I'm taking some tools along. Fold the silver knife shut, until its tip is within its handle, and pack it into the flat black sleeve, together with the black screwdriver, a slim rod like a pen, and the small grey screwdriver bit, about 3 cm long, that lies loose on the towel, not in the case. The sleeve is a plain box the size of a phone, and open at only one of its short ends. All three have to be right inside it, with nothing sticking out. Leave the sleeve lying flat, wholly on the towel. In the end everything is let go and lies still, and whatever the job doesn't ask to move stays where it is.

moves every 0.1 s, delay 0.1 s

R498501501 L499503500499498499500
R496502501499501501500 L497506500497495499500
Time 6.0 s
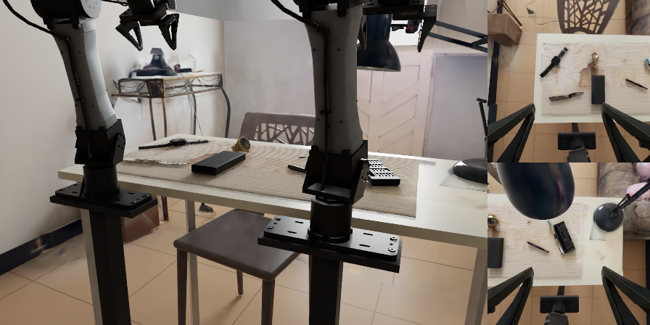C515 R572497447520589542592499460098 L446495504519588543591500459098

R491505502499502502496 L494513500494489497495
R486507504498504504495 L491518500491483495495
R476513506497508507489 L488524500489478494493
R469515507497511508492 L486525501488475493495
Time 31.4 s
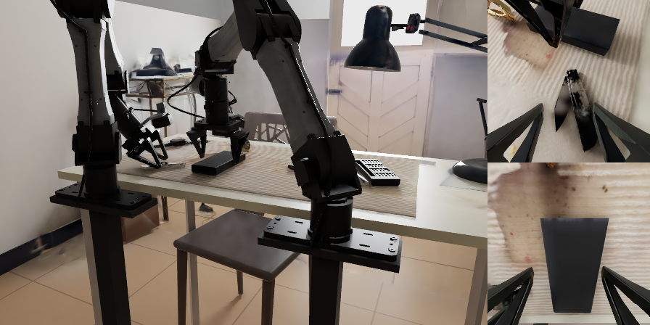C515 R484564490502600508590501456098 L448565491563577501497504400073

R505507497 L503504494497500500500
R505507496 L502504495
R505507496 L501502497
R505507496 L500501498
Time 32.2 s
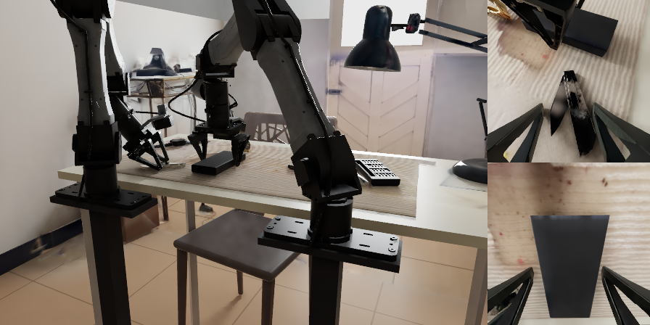C515 R484565489503600507590500456098 L449566489564577499497501400073

hold
hold
hold
R500499501500500500460 L500501499500500500460
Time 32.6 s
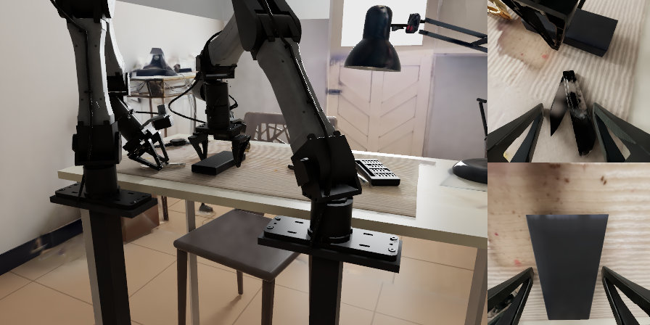C515 R485566489504600507590500456098 L449566489564577499497501400073

R500499500500500500460 L499501500500500500460
R500499500500500500460 L499500501501500500460
R500499500500500500460 L498500503501500501466
R500499500500500500460 L499500503501500501476
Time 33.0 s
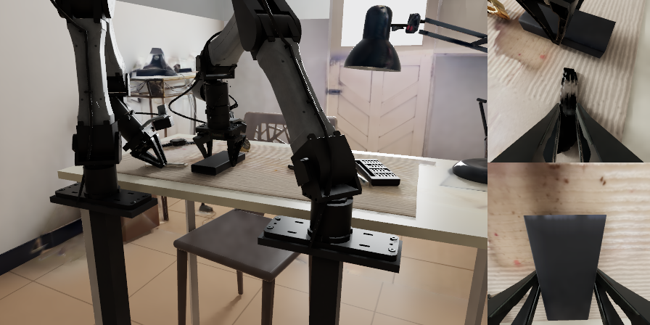C515 R485566489504600507590499456071 L449566488564577498498500400025

R500499501500500500460 L499500503501500501476
L499500503501500501476
L499500503
L499500502
L499500502
L499500502
L499500502
L499500502
L499500502
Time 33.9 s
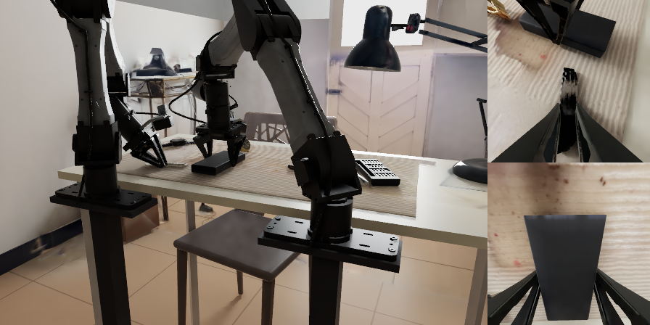C515 R485566489504600506590499456071 L449566489564577499498500400025

L499500502
L499500502
hold
hold
hold
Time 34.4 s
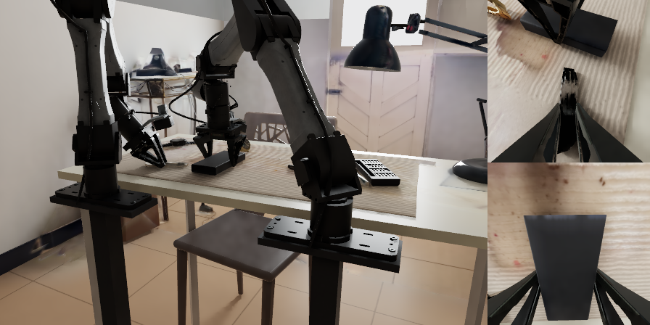C515 R485566489504600506590499456071 L449566489564577499497501400025

hold
L499500499500500500514
L499500499500500500514
L500500499500500500513
L500500496
L500500496
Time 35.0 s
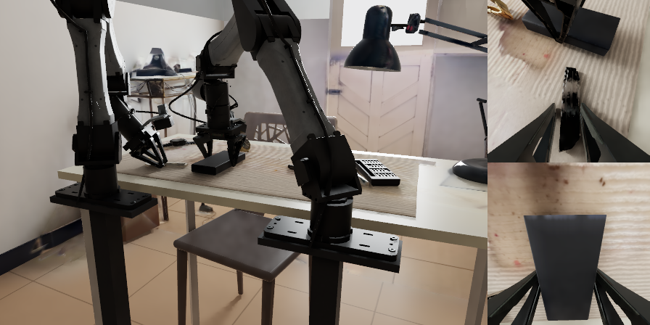C515 R485566489504600506590499456071 L449566490563578500497502400038

L501500496
L499498496
L498496497
L494496497
L490495497
L491495499
L492496500
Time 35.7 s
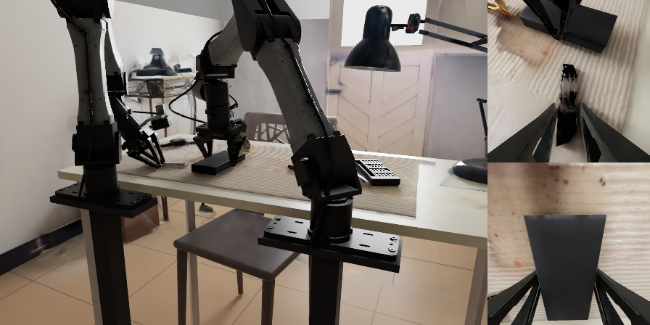C515 R485566489504600506590499456071 L447566489562578499497501400038

L494497500
L493497500
L494497500
L495499501
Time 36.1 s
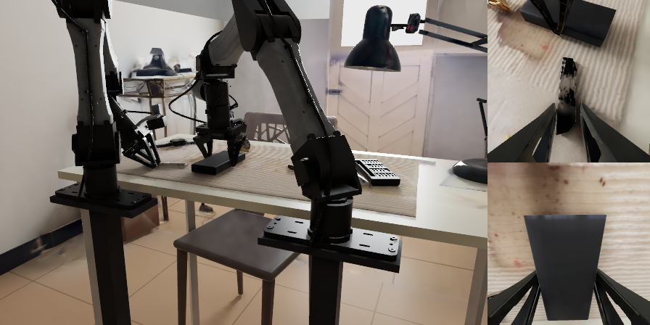C515 R485566489504600506590499456071 L444566489562579499497501400038

L496501501499500497500
L498501501499500497500
hold
hold
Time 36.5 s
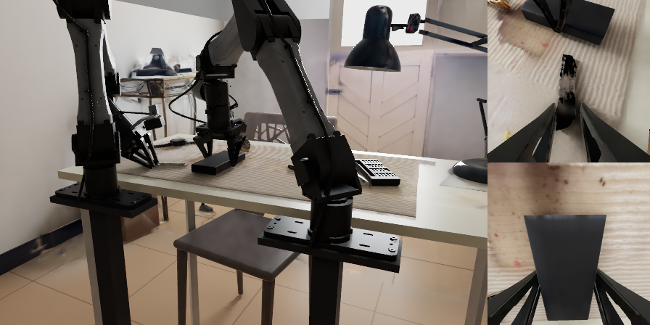C515 R485566489504600506590499456071 L443566489563578499497500400038

hold
hold
hold
L499500501500500500462
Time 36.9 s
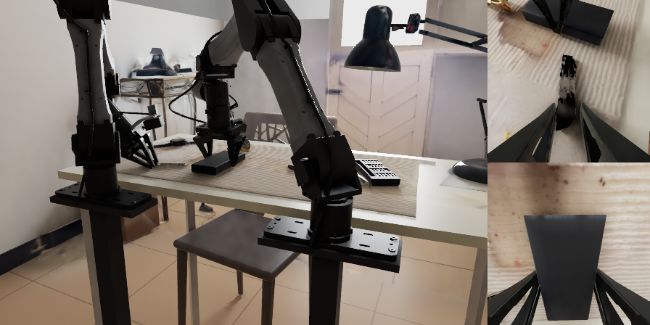C515 R485566489504600506590499456071 L443566489564577498497500400038

L500500501500500500462
L499501502501500501476
L499500502501500501476
L500500502501500501476
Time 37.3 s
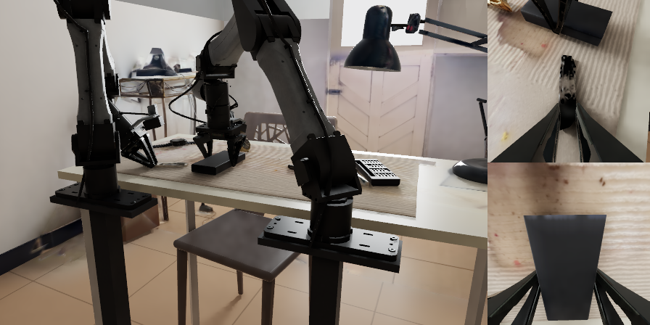C515 R485566489504600506590499456071 L443566489564577498497500400025

R500496500 L500497502
R500493500 L500493502
R502486498 L500486501
R503480495 L500478500
R506472492498500499490 L503469495498499499490
R507463490 L507463491496499498490
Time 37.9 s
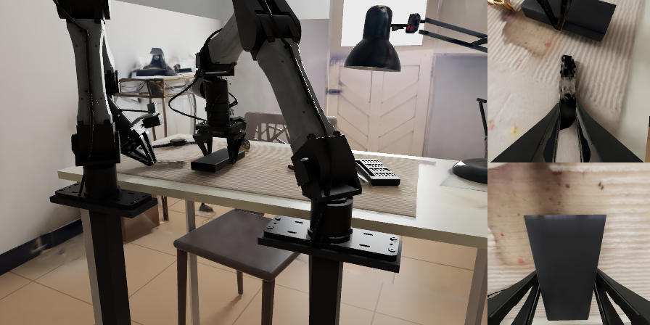C515 R485564489504600506590499456071 L442564491562579499496502400025

R509459489499504502490 L511462485495499499490
R510460486500508504490 L514464480495500501490
R512466483500515508490 L518467476496500503490
R512473480499520511490 L521470475496501505490
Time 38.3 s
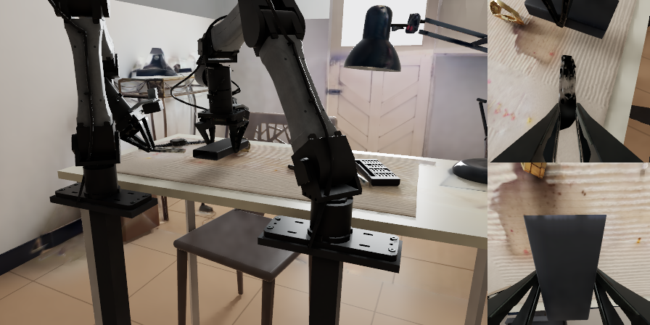C515 R488554488503600507587501451071 L443554489558581500495504400025

R514483474497524513490 L521473475496501506490
R513489473496525514490 L521475475496500506490
R512491473496525514490 L519476476497500506490
R511490474497525514490 L519475477498500507490
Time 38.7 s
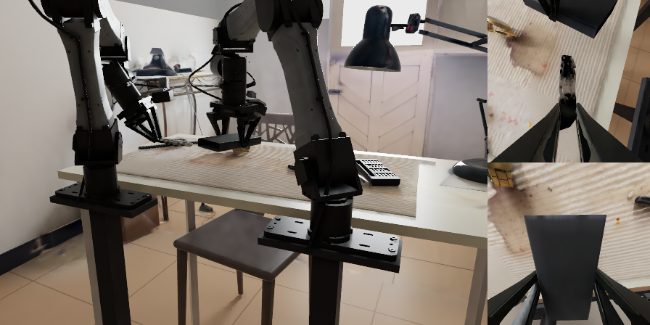C515 R493551481496600504575505434071 L448548484552585499491504401025

R511489474498525514490 L518475477498500507490
R511489473498526514490 L518476477498499507490
R511489474498526514490 L516477477498499508490
R511490474497525515490 L516477478499499508490
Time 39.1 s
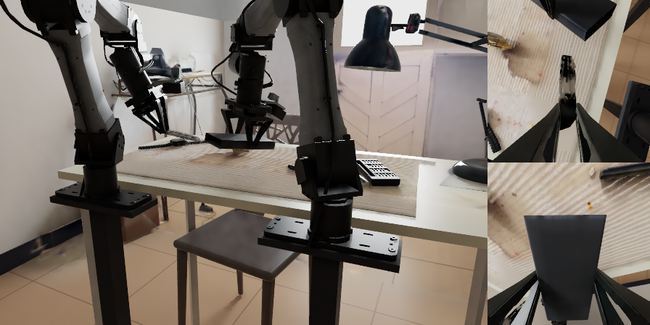C515 R500549473487599503556510418071 L454542478544590498486505401025

R511491474497525515490 L515476479500499508490
R511492473496525515490 L514476479500498508490
R510492473496525514490 L514477479500498508490
R510492473496524514490 L513477479500498508490
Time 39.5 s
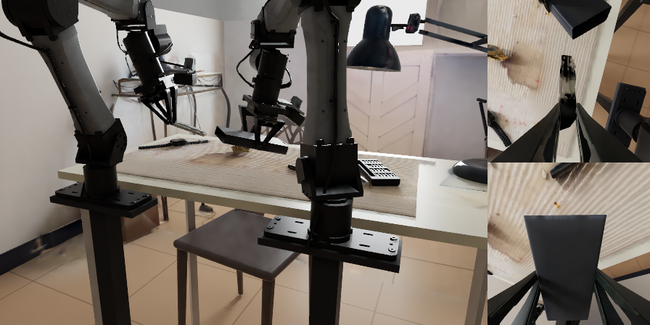C515 R506547464476597506528513405071 L460535472534594498479506402025

R510492473496524514490 L512477480501498508490
R511493473496524515490 L512477480501498508490
R509495476497524515490 L512477481502497508490
R507497479498524515490 L512477481502497508490
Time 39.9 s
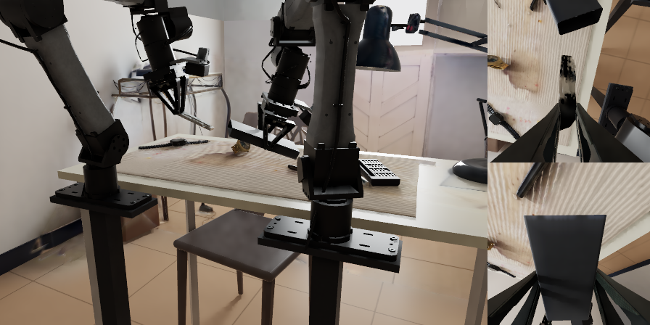C515 R512546458469595510506513401071 L464529467526597500475507403025

R504503483499522514490 L514481484502497508490
R501506488499518512490 L513485487502497507490
R499507492499515511490 L512489490502497505490
R497508494499511509490 L509494493501497503490
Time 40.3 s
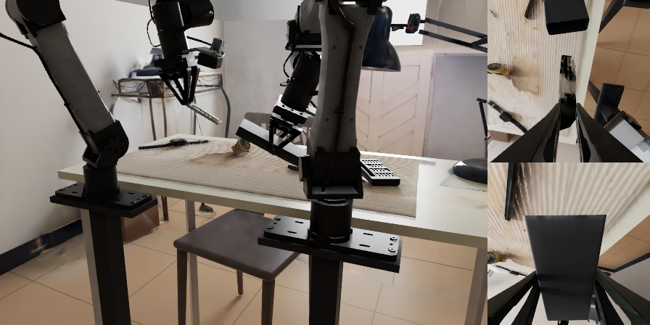C515 R515548452463591517481510402071 L470524462517599502471507405025

R496508494499508508490 L507496494501497501490
R495508494499506507490 L506498495500498500490
R495507494499505506490 L507497495500499500490
R495507493499504505490 L508497495500500499490
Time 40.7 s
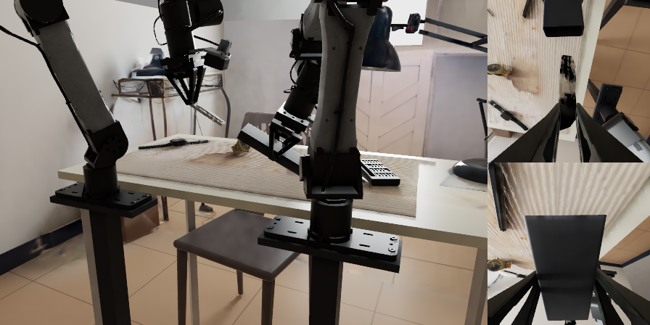C515 R516550452461590518474508404071 L472524461514599503471507404025

R495507492499504505490 L508497495501501499490
R496507492499504505490 L508497495
R496504493499503505490 L507496497
R495501495500502505490 L506496498
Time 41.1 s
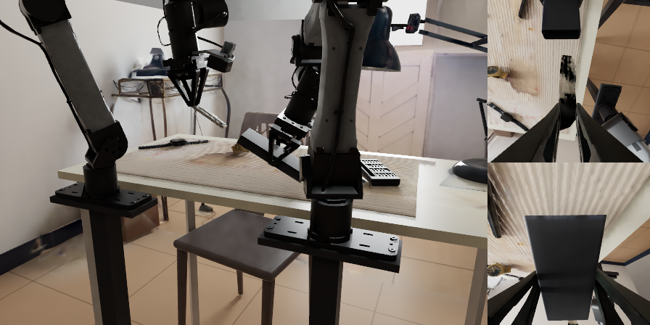C515 R516553451461590518470506405071 L473525460512599502469506405025

R494499495500501505490 L505495499501499497490
R494500494500501504490 L505495498501499497490
R495500493499500504490 L505495498501500497490
R495500493499500504490 L505495498501500497490
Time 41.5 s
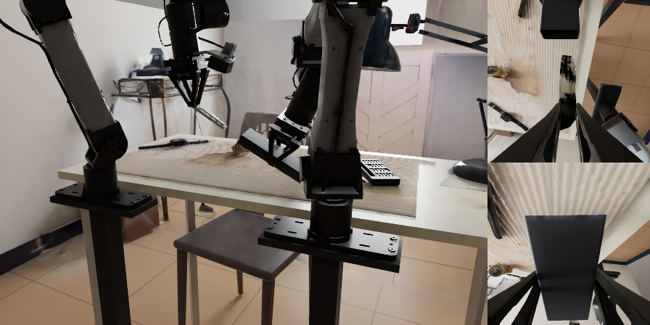C515 R516553451460590519470507405071 L473525460512599503470506405025

R496500495499500503490 L504495499500500497490
R497500496 L503496499
R498500498 L502497499
L501499499
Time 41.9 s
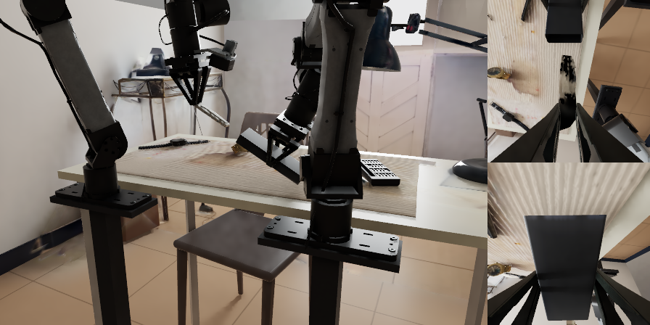C515 R515553450458589519469506405071 L474524460513599503470507405025

hold
hold
hold
hold
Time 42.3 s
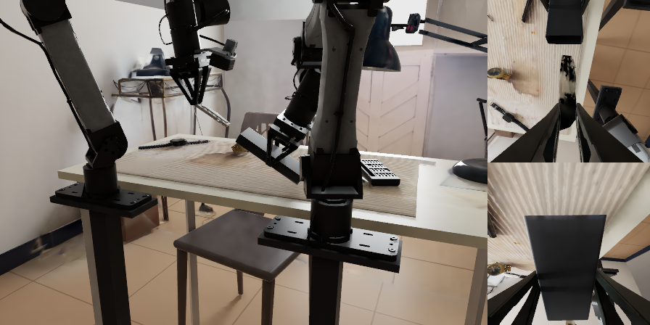C515 R515553450458589519469506405071 L475524460514599503470507405025

hold
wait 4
L502502499
L504504499
L506506498
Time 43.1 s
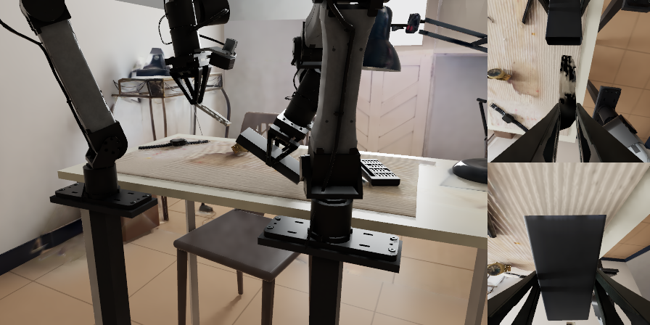C515 R515553450458589519469506405071 L475524460515599503470507405025

L507508497
L507511497499500501490
L507513498
L506514498498500503490
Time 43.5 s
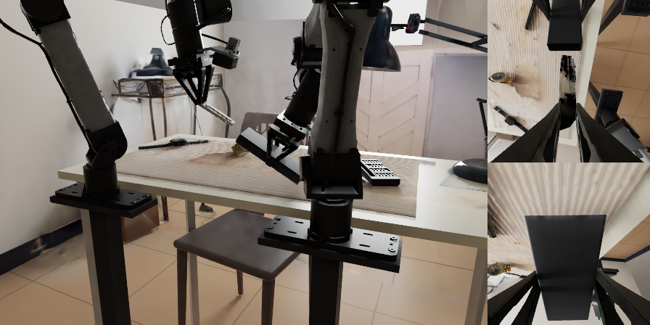C515 R515553450458589519469506405071 L477524459517599504469509405025

L507515497498500503490
L505513498498500503490
L505514497498500503490
L505513497498500503490
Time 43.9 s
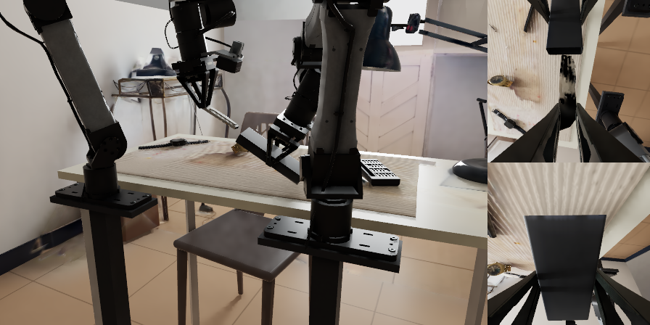C515 R515553450458589519469506405071 L479526459517599503468508406025

L504513497498500503490
L502512498498500503490
L500510498498499503490
L499509498498499504490
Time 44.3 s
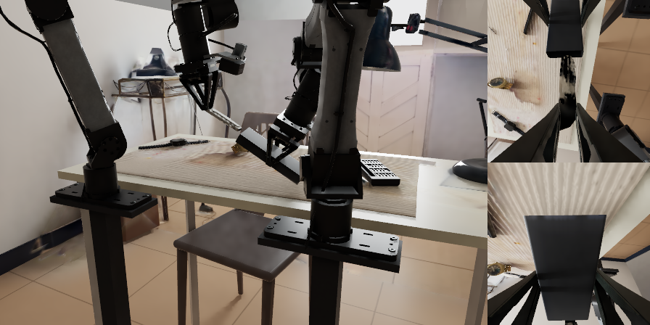C515 R515553450458589519469506405071 L481527459517598503468508406025

L499509498498499504490
L499509498498500504490
L498508498498500503490
L499505499
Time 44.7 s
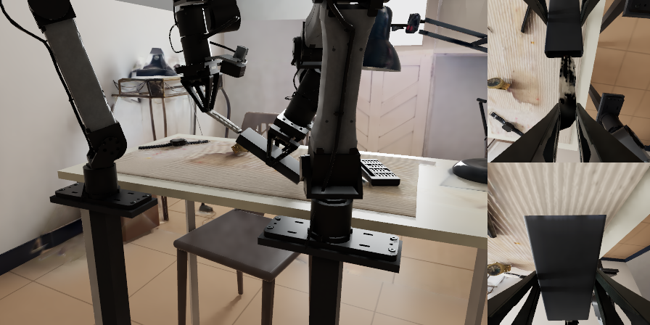C515 R515553450458589519469506405071 L480529458515599502468506406025

L499502499
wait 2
L502501499
L504502499
L506504498
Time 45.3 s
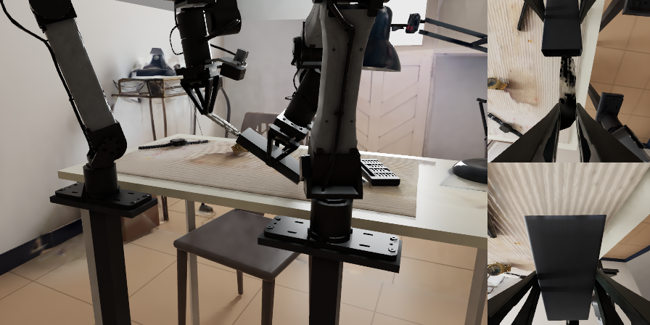C515 R515553450458589519469506405071 L480529458514599501468506406025

L506504499
L506504499
L506504499
L504502500
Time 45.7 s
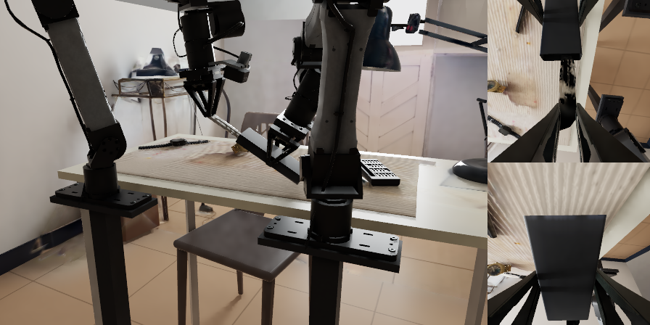C515 R515553450458589519469506405071 L482531457514599501467505406025

L502501500
hold
hold
hold
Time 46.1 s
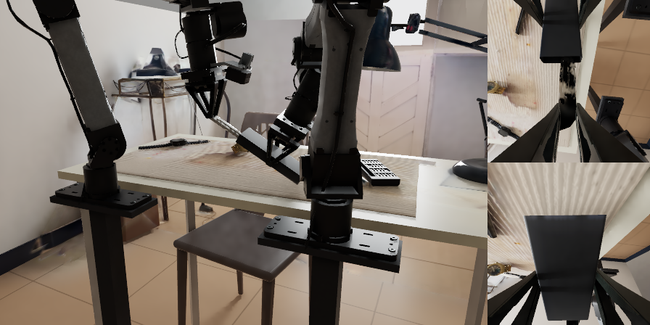C515 R515553450458589519469506405071 L483531457514599501468505405025

L504502500
L507504499
L510507498
L511508498
L512507499
L512507500
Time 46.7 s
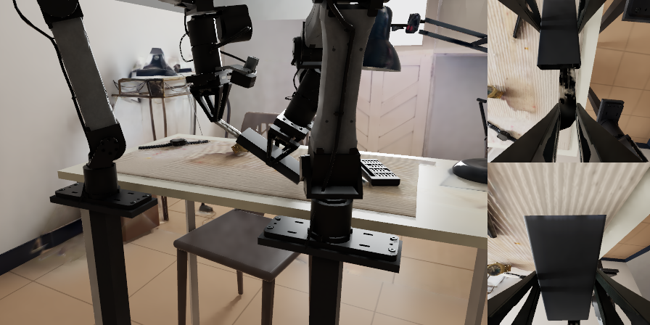C515 R515553450458589519469506405071 L486533455514599500467504406025

L513508499
L515509499
L515509499
L514509500
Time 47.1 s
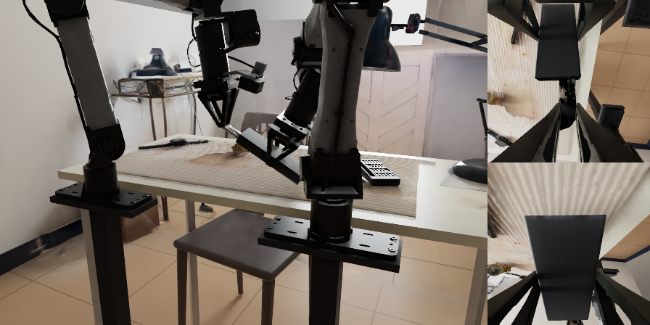C515 R515553450458589519469506405071 L490536454514599499467504406025

L512507501
L508504502
L507504503
L506504503
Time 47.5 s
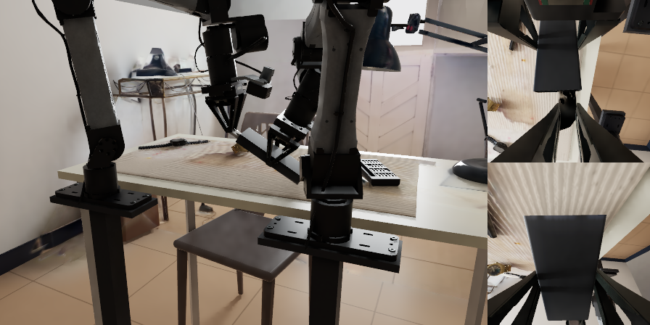C515 R515553450458589519469506405071 L494538453514599499467504406025

L507505502
L508505502
L507504502
L505503504
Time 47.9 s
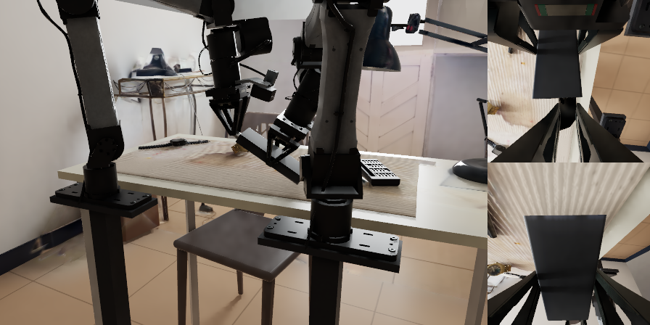C515 R515553450458589519469506405071 L496540452514599499467503406025

L503500504
L501499505502499500514
L501499505502499500511
L501499504502499500509
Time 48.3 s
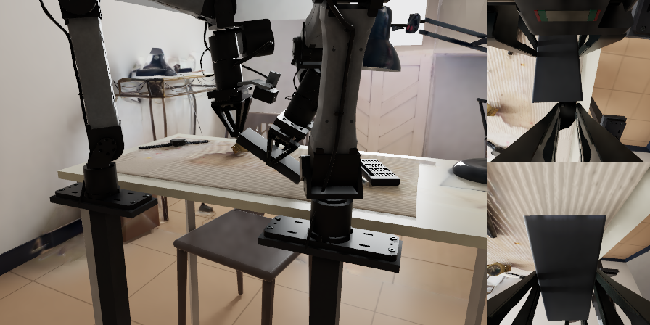C515 R515553450458589519469506405071 L496540452514599499467504406036

L500499504
L500499504
L500499503
L500499502
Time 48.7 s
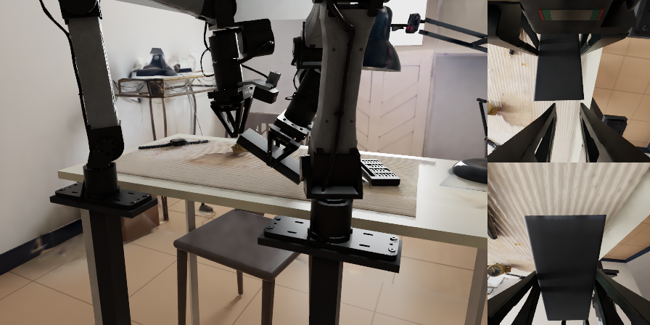C515 R515553450459589519469506405071 L496540453514599500468505405036

L500499502
hold
hold
L501494500
L500488500
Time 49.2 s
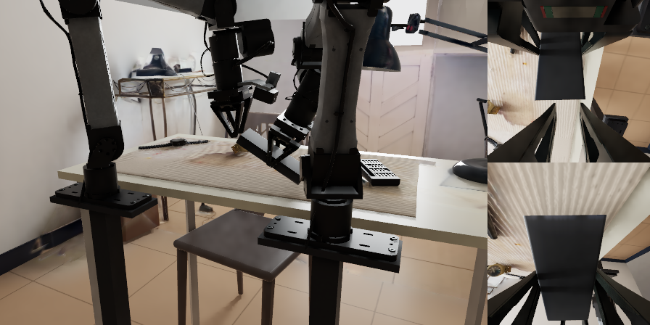C515 R515553450458589519469506405071 L496540453514599501468505405036

L500481505499503499500
L497478509498505498500
L500488520494510494500
L502500529491515491500
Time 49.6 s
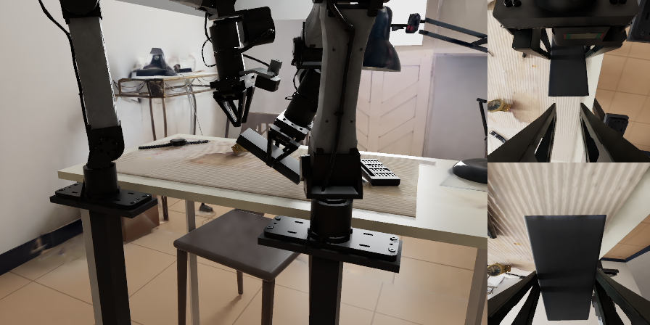C515 R515553450458589519469505405071 L498533457519598501467507406036

L503506522492515492500
L511509520491519489500
L517509521490522485500
L516508518491519486500
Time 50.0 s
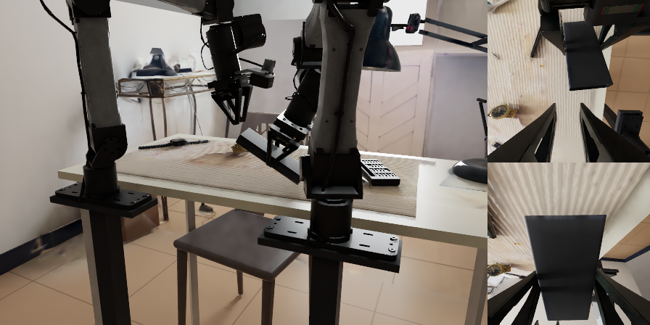C515 R515553450458589519469505405071 L498536466523597492459502409036

L523509521492518484500
L530508517492520483500
L529505513493517484500
L532509510492515485495
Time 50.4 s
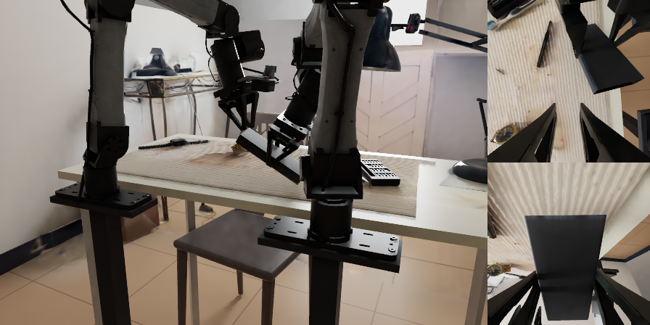C515 R515553450458589519469505405071 L505542476532593479446500416036

L535510505492515486495
L538511503492514486500
L541513502491513487500
L542513499491513487500
